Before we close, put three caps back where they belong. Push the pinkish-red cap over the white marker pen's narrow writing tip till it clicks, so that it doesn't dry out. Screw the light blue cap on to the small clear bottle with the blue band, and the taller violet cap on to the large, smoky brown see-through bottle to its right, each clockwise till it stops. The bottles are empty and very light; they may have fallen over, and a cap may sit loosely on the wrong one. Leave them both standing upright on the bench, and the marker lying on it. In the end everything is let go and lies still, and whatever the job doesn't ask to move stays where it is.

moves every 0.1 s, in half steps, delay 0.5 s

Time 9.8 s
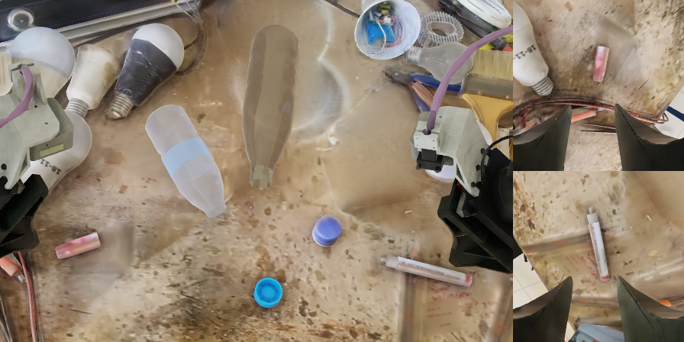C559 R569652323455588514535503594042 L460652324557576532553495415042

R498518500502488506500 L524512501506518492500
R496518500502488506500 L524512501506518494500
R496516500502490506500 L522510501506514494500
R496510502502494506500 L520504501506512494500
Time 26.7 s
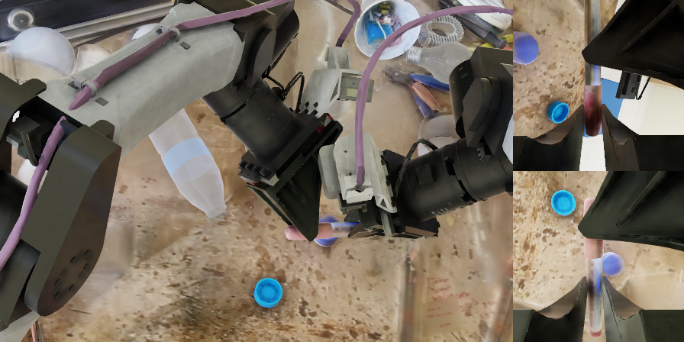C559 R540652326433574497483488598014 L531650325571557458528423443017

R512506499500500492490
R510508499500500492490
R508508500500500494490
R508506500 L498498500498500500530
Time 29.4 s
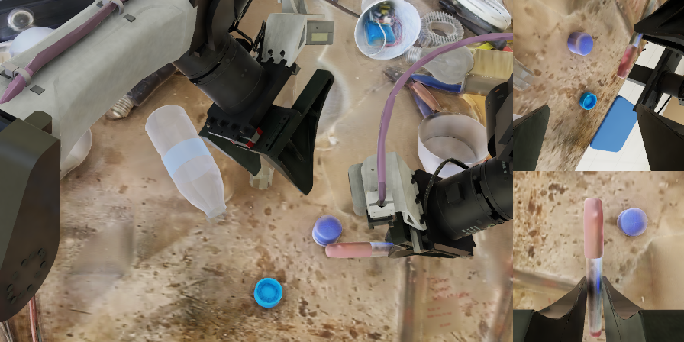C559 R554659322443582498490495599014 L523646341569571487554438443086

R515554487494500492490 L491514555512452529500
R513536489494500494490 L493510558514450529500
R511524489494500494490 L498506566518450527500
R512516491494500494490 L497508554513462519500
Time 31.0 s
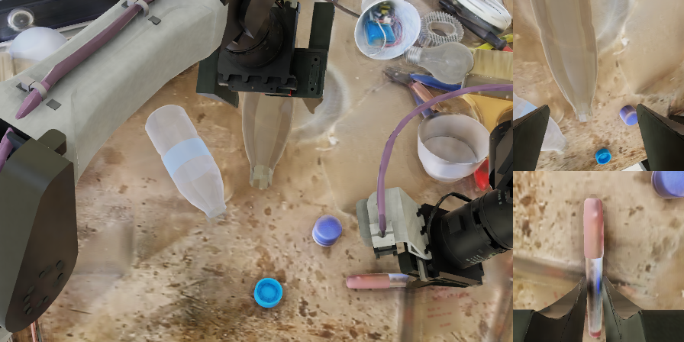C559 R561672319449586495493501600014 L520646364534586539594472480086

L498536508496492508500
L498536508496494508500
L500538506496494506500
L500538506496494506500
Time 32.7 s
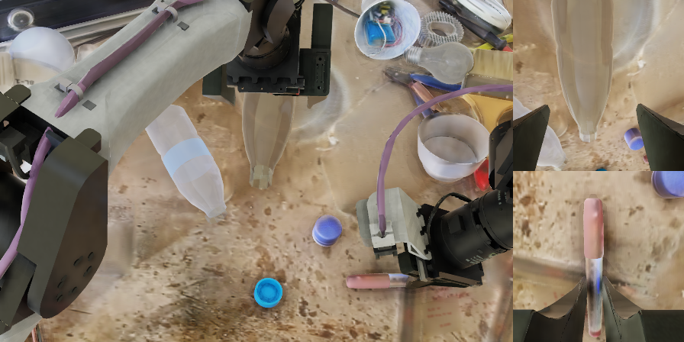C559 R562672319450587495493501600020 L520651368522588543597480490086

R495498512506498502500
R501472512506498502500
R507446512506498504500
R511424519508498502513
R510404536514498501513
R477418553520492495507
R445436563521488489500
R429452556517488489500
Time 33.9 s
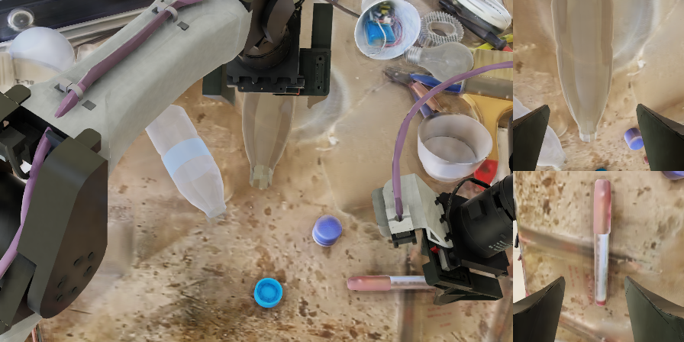C559 R563664319456589488489507599057 L520651368522588543598480490086

R452470535508502498500
R454472533508500498500
R448470533510498499500
R450470531510498501500
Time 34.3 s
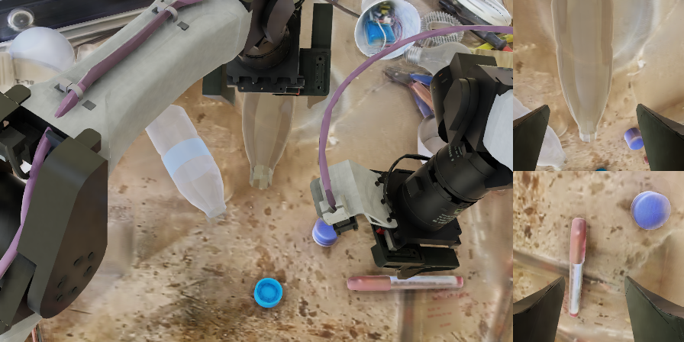C559 R552662325467594489480505598057 L520651368522588543598480490086

R456470528508498504500
R459470526508498504500
R459470524508498506500
R457470522508498506500
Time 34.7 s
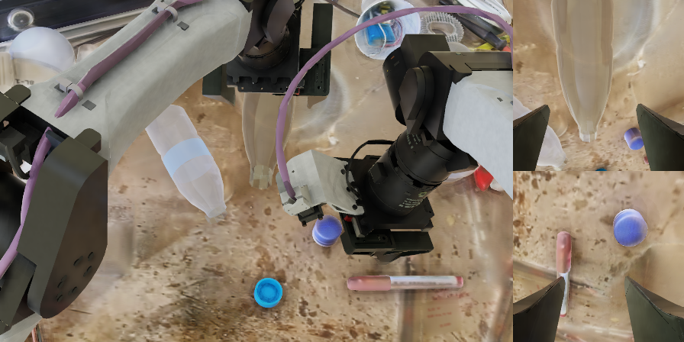C559 R547662328474596489479506598057 L520651368522588543598480490086

R457472524508496506500
R461472522506498506500
R465472520506498508500
R469470518507500510500
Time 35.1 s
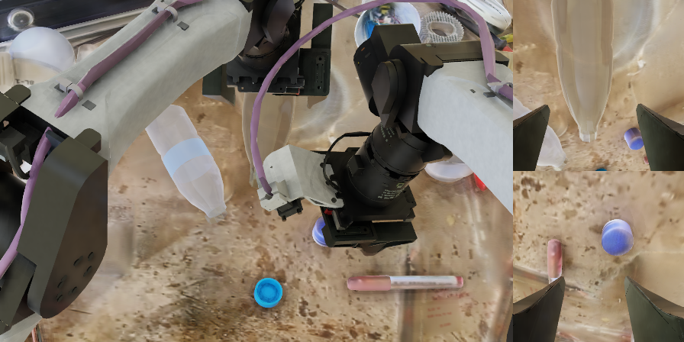C559 R545662330477597489478506597057 L520651368522588543598480490086

R471470514507500512500
R471472514507498512500
R471472512507498512500
R471472512507498512500
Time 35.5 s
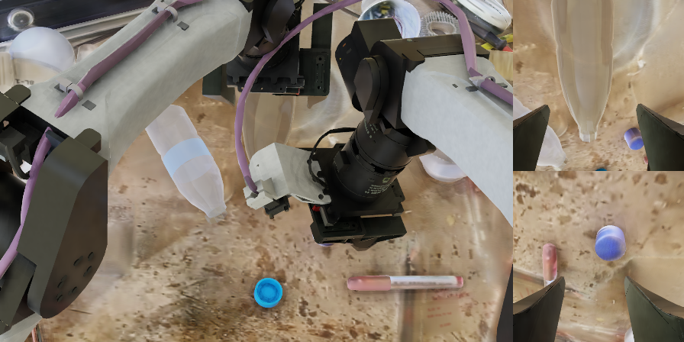C559 R543662331480597489477506597057 L520651368522588543598480490086

R472476508505498510500
R478480505505500510500
R486486501502500508500
R494490498
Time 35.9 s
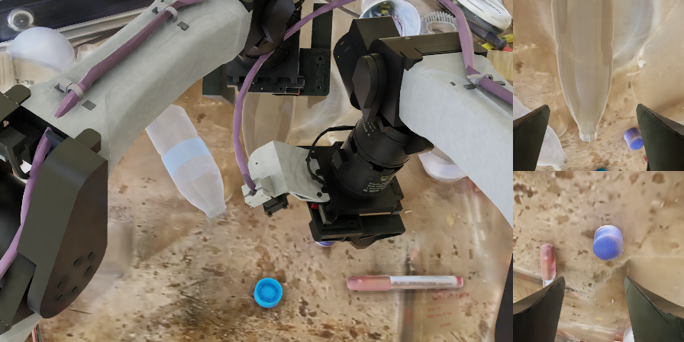C559 R543662332480597490477505597057 L520651368522588543598480490086

R496490500
R500492502
R500494502
hold
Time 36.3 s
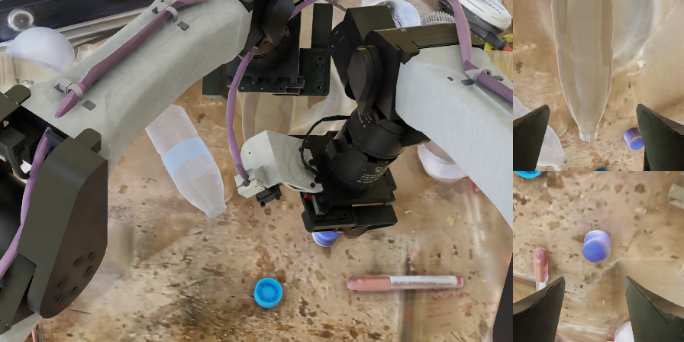C559 R540660334476597491476503597057 L520651368522588543598480490086

hold
hold
R498514500 L503520510
R496530498 L505540520
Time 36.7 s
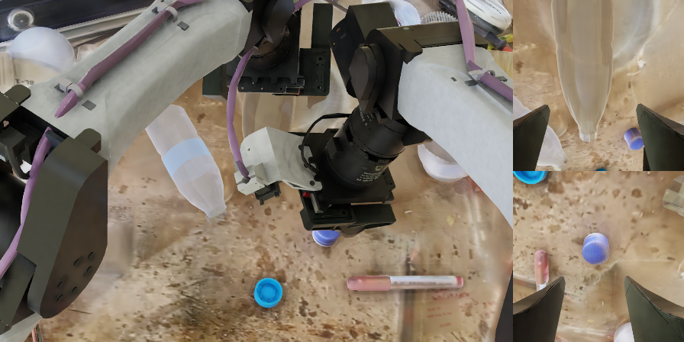C559 R539659334475596492476501597057 L520651368522588543598480490086

R494544494 L507558524
R493558484494500496500 L507578520
R497550478492500496500 L503574510494502504500
R501550478490502497500 L498574504492502504500
R505552480490502495500 L498574502492502504500
R505554480488502495500 L496578502492502504500
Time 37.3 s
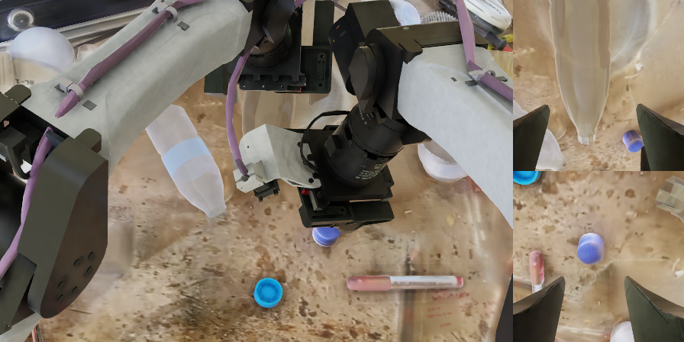C559 R538660336474596496476498597057 L521652370524586545597479490086

R505550478488500495500 L492576494490502507500
R507548478488500495500 L490576493488502507500
R505546478488500495500 L490572495490502507500
R505548480490500495500 L492572496490500507500
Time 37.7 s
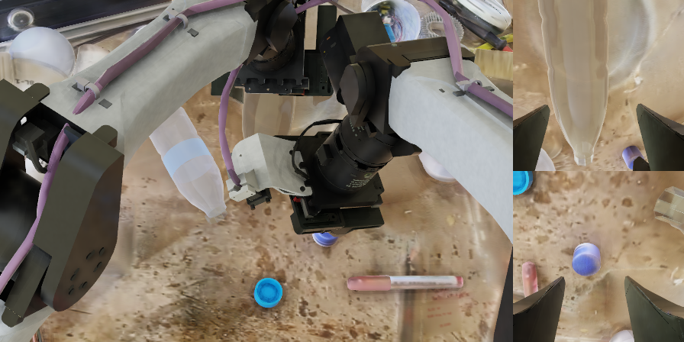C559 R537663336473596497476496597057 L523656373525585547597478489086

R505548478488500495500 L490572495490500507500
R507548478488500495500 L490572495490500507500
R507548478488500495500 L490570495490500507500
R507544478488500495500 L490566493490500507500
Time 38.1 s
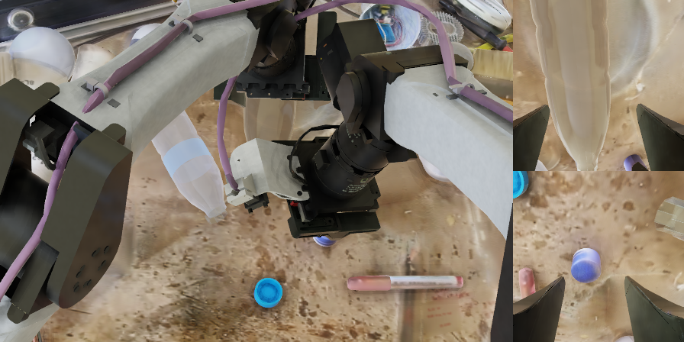C559 R537665336473596497476497597057 L524660374525585547597478489086

R509540477488500495500 L488562493490500507500
R507536478490500497500 L488554493492500506500
R507536478490500497500 L488552493492500506500
R507536478490500495500 L487552491490500507500
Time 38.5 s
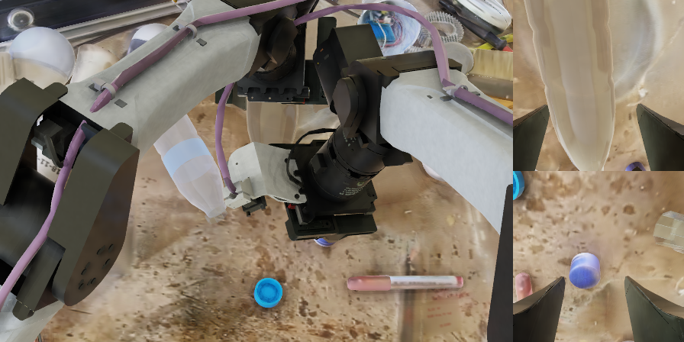C559 R537667336473596497476497597057 L524662375525585546597478489086

R507534480490500497500 L487552491490500507500
R507526484492500496500 L489546491492500504500
R505516490494500496500 L490530495494500504500
R502506496 L494510500
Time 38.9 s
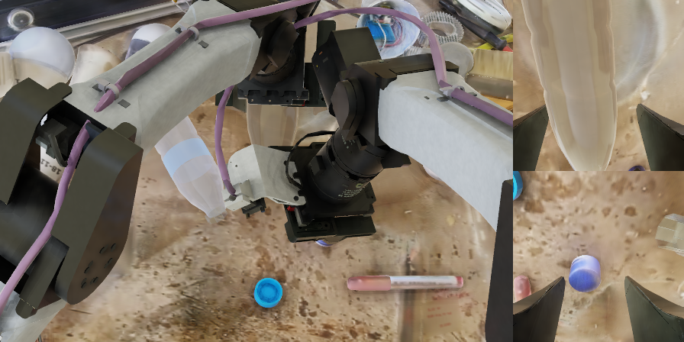C559 R537668335474596496476497597057 L525664375525585546597478489086

R502504500 L496504502
L496504502
L496504502
L496504502
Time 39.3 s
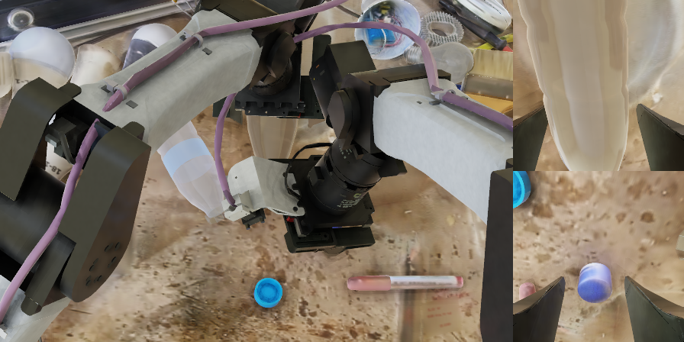C559 R537672333475596492476502597057 L524670373523587543597480490086

L496504502
L496504502
L496504502
L496504502
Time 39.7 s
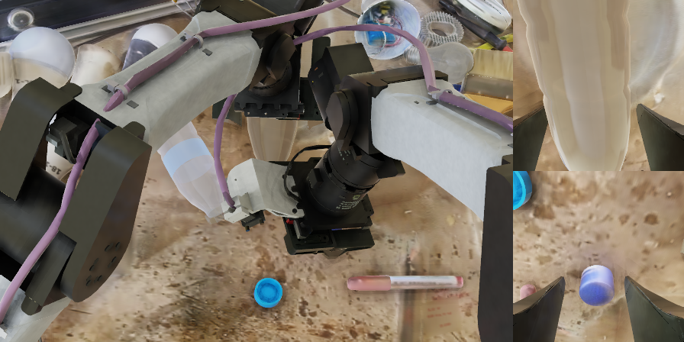C559 R537672333475596491476502597057 L524670373523587543597480489086

L496504502
L496504502
L498504502
R500498500502500500460 L498504502500500500460
R500498500502500500460 L498504500500500500460
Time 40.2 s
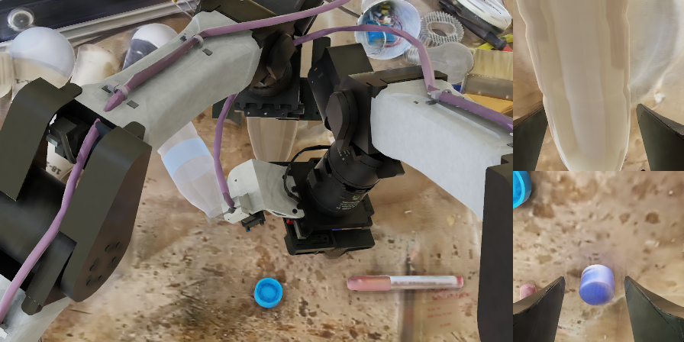C559 R538672333476597491476503597057 L524670373523587543597480489086

R500498500502500500460 L502500498500500500460
R500498498500500500470 L504500496500500500460
R500498498500500502470 L504500498502500500460
R500498498500500502470 L504500498502500500460
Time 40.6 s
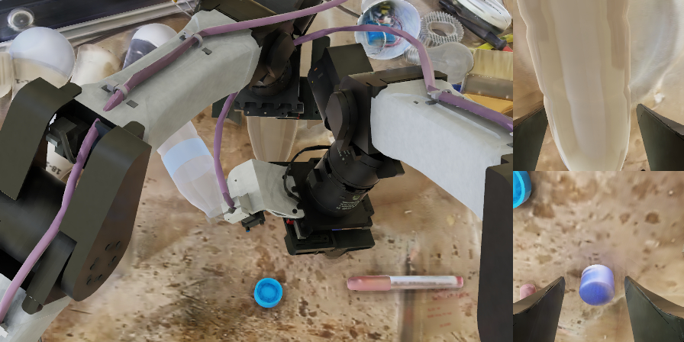C559 R537672333476597492476503597035 L523670374523588542597480489067

L504500496
L504500496
L504500494
L502500494
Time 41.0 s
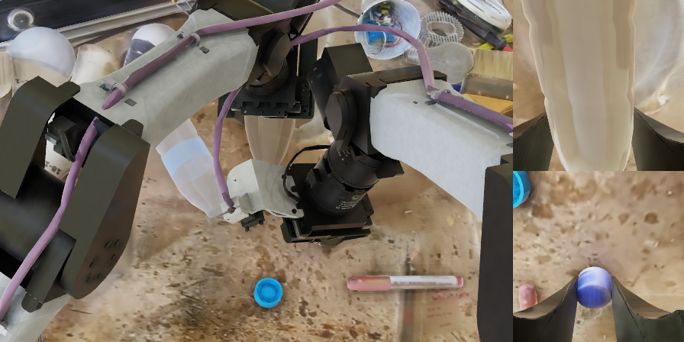C559 R537672333476597492476502597030 L523670374523588542597480489065

L502500494
L502500494
L502500494
L502500494
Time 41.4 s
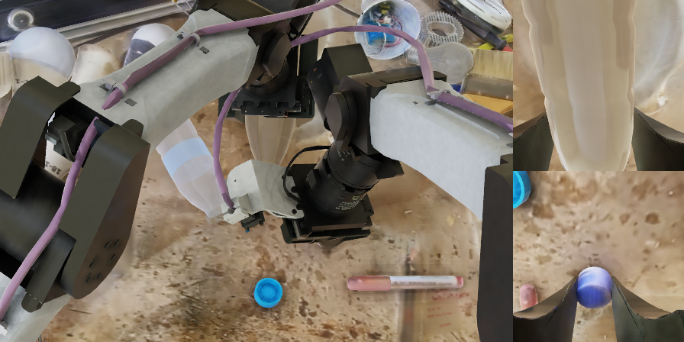C559 R538673333476597491476503597030 L523670374523587543597480489065

L502500494
L502500494
L502500494
L502500494
L502500494
L502500494
R500474502 L502474494
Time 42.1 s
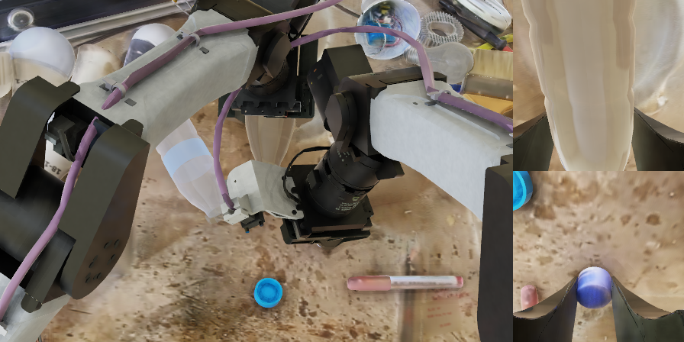C559 R537672333475597492476502597030 L523670374523587543597480489065

R500448500 L502446494498500500490
R494420508510494499490 L505434486490496493490
R487402525524488503490 L516422491489492483490
R487414525524488503490 L520428497491490478490
R485416519526482501490 L520438495487486475490
R485416515526480501490 L516446493482484473490
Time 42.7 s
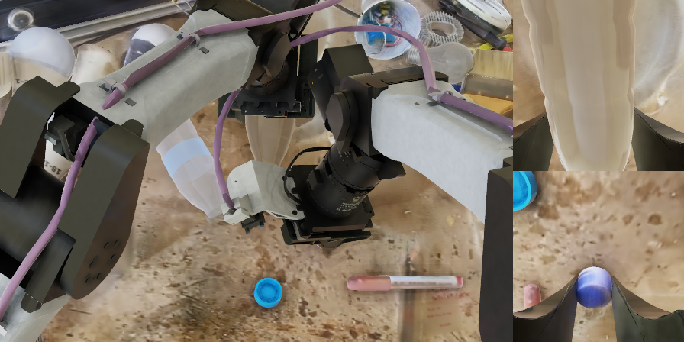C559 R538671330476596488476506597031 L522670372521589540598481490065

R485410515528478498490 L515448489480482473490
R485404519532476498490 L517446489480482473490
R485404517534476498490 L521444487480482471490
R489408515532476498490 L521444487480482471490
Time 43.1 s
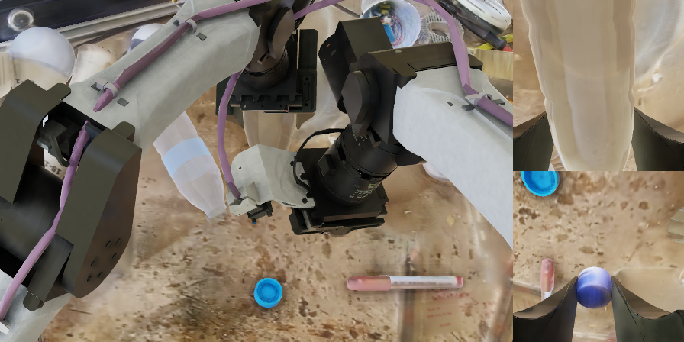C559 R536657331474596496472496596031 L522664369523592533597478495065

R489404513532476498490 L519444485478480473490
R489402513532476496490 L519444485478480473490
R487406513532478496490 L519446487481480475490
R487404513532478496490 L519444485479480475490
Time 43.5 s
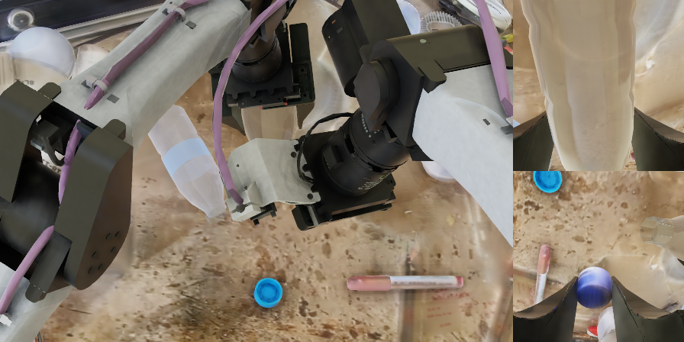C559 R534644330472596506462483591031 L522661366527594522595471507065

R489404511532478496490 L519444483477480475490
R489406513530478496490 L517446485477480475490
R487420519530478496490 L517444481472476473490
R485436525530478496490 L519440477468474472490
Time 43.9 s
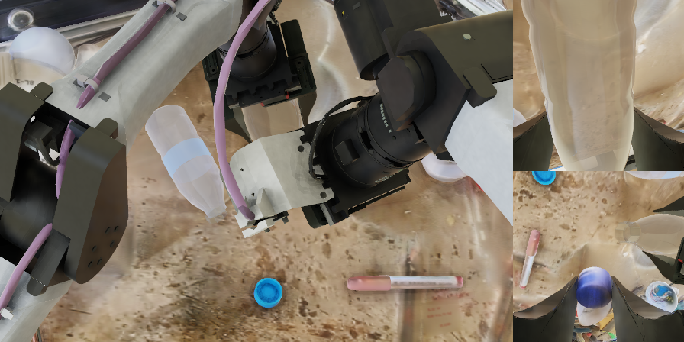C559 R531628329469594517451469582031 L523658361533594511591465522065

R489460521522484495490 L519436473464472472490
R495472518516492495490 L518434471462470472490
R497478518512496497490 L519440483477478477490
R499480518510498497490 L515442481477480479490
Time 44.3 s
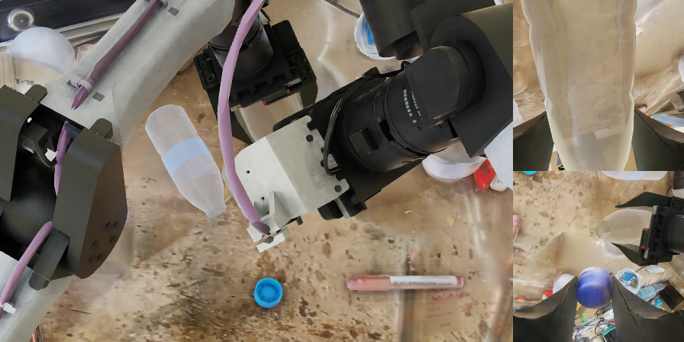C559 R529616330466591525444459572031 L523656358538592502587463534065

R499480516510500497490 L513442475475480481490
R499480516508500498490 L511440473473480481490
R501486512506500498490 L507440482481484485490
R501494510 L505436486485484487490
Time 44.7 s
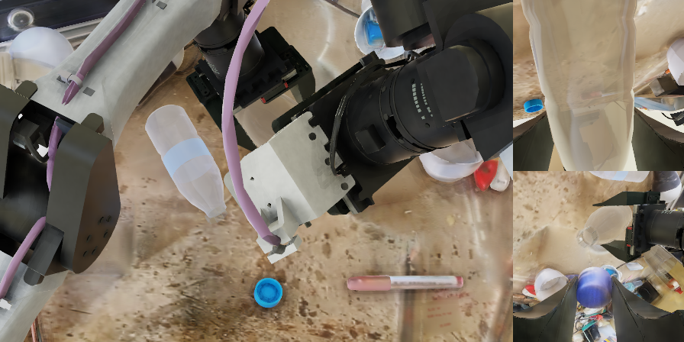C559 R528614330465590527440456567031 L524653354546588492578464551065

R500504506 L503436484485484487490
R498504504 L505434480483484487490
R498504502 L503430482483482487490
L503430486487484487490
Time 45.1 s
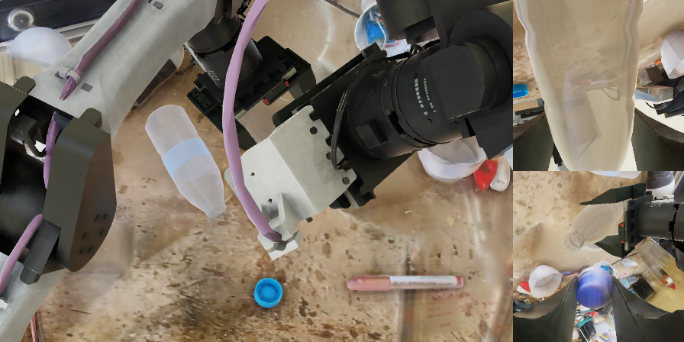C559 R528611332465588531440453565031 L526652352552584484572467561065

L502434492493488488490
L502436496499492490490
L502436498502494492490
L502438498504494492490
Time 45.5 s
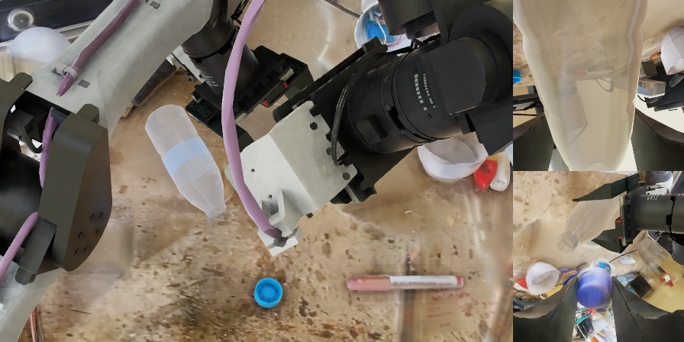C559 R528611332466589531439454565030 L526651348555581478567473569065

L502436502505494490490
L502440502508496492490
L502450500506498492490
L504472500504500496490
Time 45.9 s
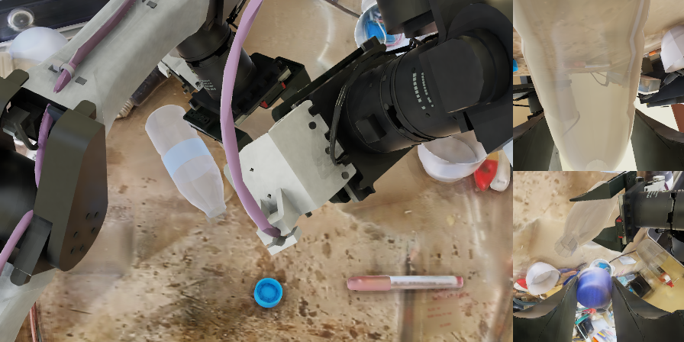C559 R528611332466589531439454564030 L526651348556580477565475571065

L502492500
hold
hold
hold
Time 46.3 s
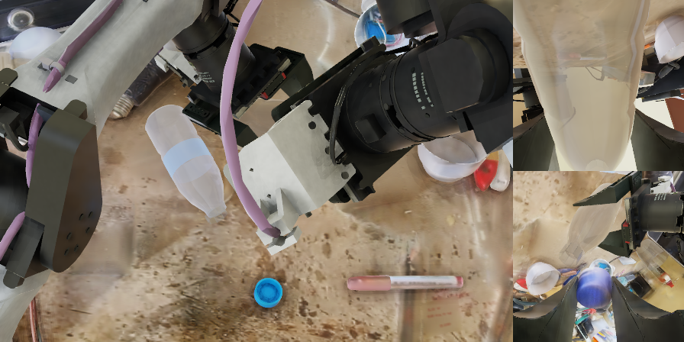C559 R528611332466589531439454564030 L526644348559578480563472572065

L502504502
L500506500
L500508500
L500510500
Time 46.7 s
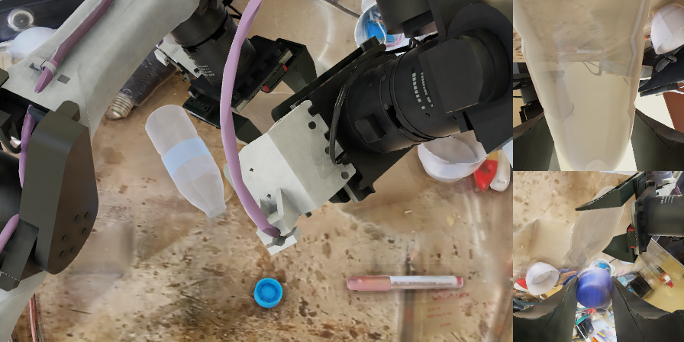C559 R528611332466589531439454564030 L526642348560578480562471572065

L500510500
L500510500
L500512500
L500512500
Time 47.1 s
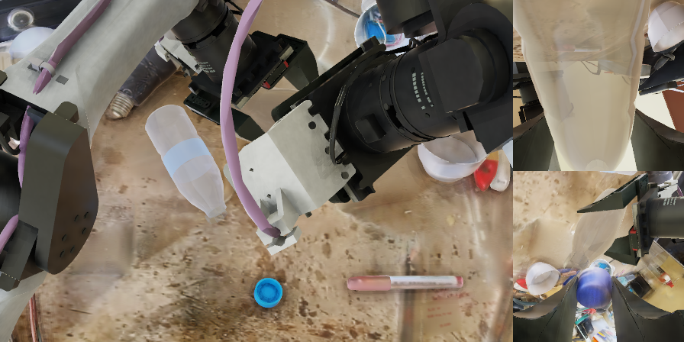C559 R528611332466589531439454564030 L526642348560578481562470572065

R489484491504492498490 L492500496494502492490
R483470483506488498490 L486492493491502484490
R481462479508486496490 L479486491489502481490
R487466481508488496490 L477482487487502483490
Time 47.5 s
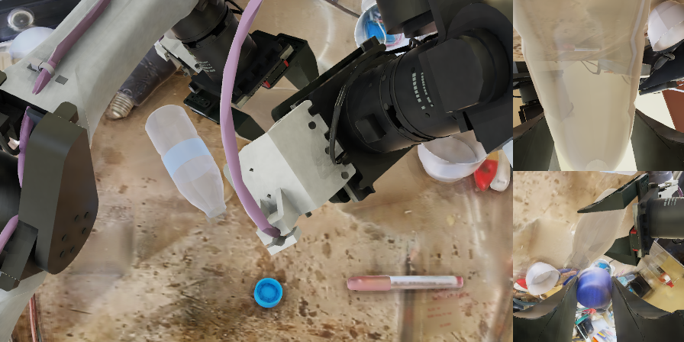C559 R528611332466589531439454564030 L526641348560578481562470572065

R495478488506492496490 L487474489495504484490
R500490494504494496490 L491470486495504482490
R500496496504494496490 L491468486495504482490
R498498496504494496490 L487468487493502482490
R498498496504494496490 L485468489495502482490
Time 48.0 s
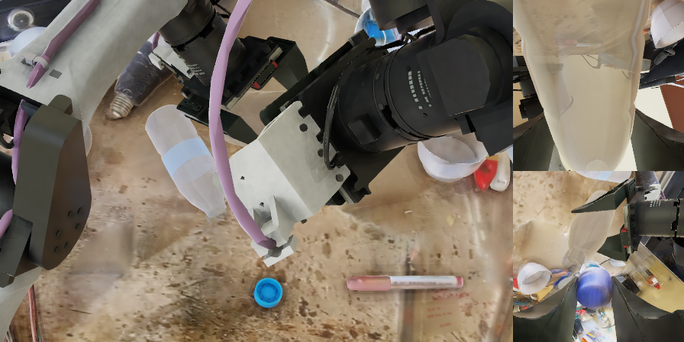C559 R524606330463588531434452558030 L524642348564573477560471574065

R498498498504496496490 L485468487495502484490
R498498498504496496490 L487466487497504484490
R498498500504496496490 L489466487497502484490
L493470490499502486490
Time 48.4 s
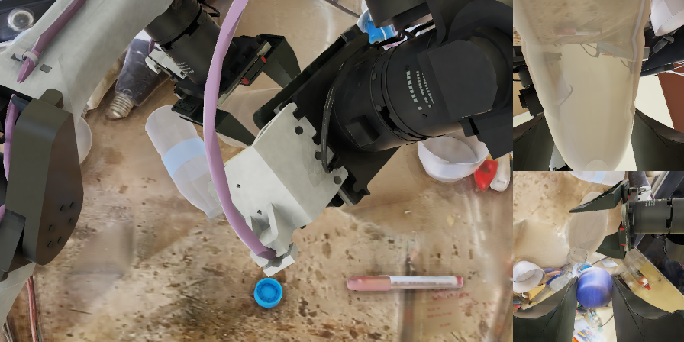C559 R522604329463587531432451555030 L522639347569568474559469574065

L496474492501502490490
R504500502 L496476492502502494490
R504500502 L498478494504500494490
L498478496504500494490
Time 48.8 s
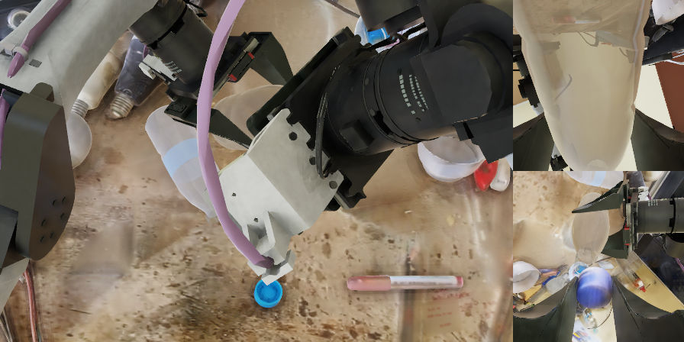C559 R521604329463587531430452552030 L520638346573562470558468575065

L498480494
L498478496
L498480496
L498484498
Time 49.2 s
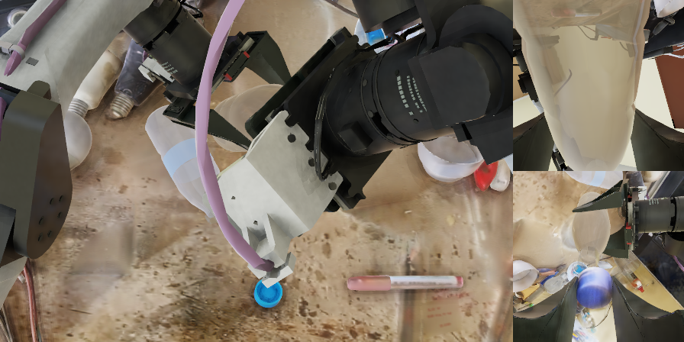C559 R521604329463588531429452552030 L520637346573561469558469575065

L498492498
hold
hold
hold
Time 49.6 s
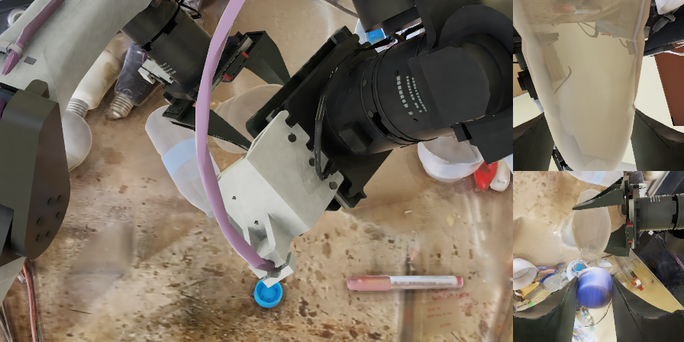C559 R521604329464588532429452552030 L520635345575559470557467575065

hold
hold
R498508502498500502490
R494516504496498502490
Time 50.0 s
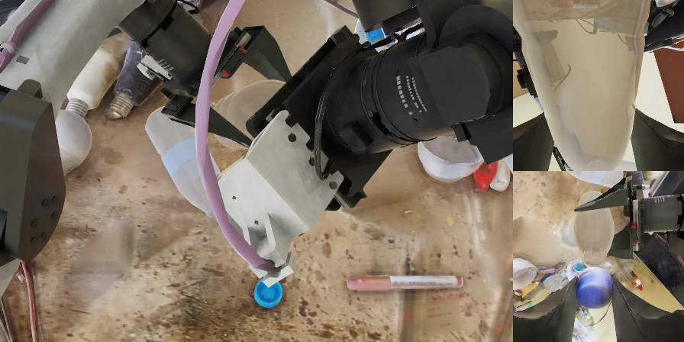C559 R521604329464588532429452552030 L520634345575559470557467575065

R496518502494498502490
R498518498492498500490
R498514498494498502490
R498514498494498502490
R498514498494498500490
R496512496494498502490
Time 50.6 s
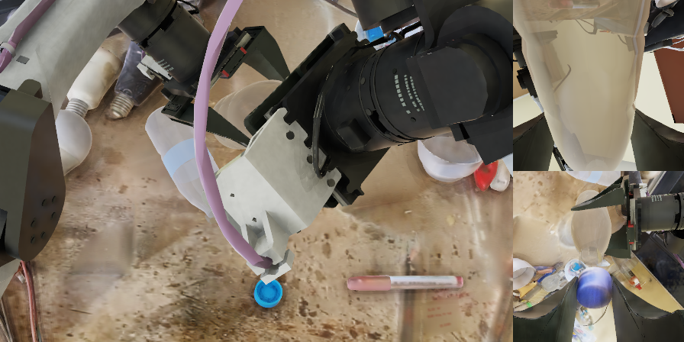C559 R521604330463587532429451551030 L520634345575559470557466575065

R498510498
R500508498
R498516508
R497526514
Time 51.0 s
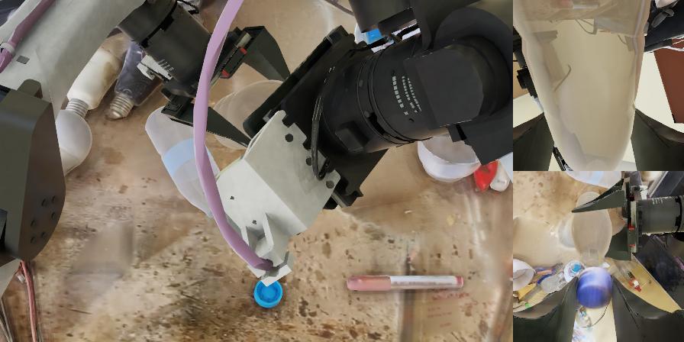C559 R521605330463587532429451550030 L520634345575559470557466575065

R495528518
R499520512
R499516510
R499518512
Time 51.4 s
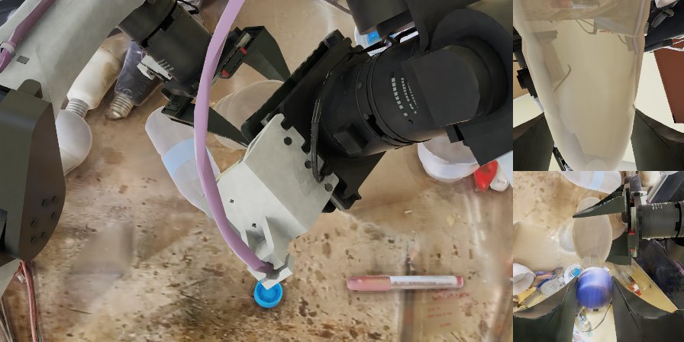C559 R520606330461587530429451550030 L520634345575559470557466575065

R497522512 L506498498
R497524512 L508496498
R495526510 L508494498
R492522508 L506496500
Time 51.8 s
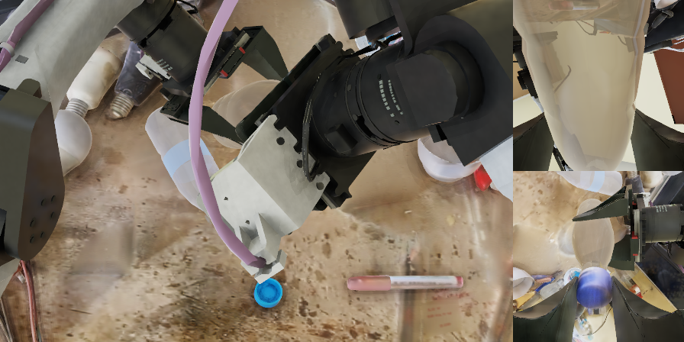C559 R519609332461587530429451550030 L519635345574560471557466575065

R494514502 L506496500
R496508500 L504498500
R496506498 L504498500
R496506498 L504498500
